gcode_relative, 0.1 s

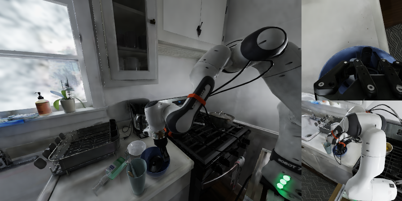R 363 408 53, -7 -20 -98, -95 32 0, 29. Camera 48 671 495, 85 -48 -22, -50 -87 -3

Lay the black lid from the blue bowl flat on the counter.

G91 G1 X0.0 Y0.0 Z0.0 A0.0 B0.0 C0.0 S29.1
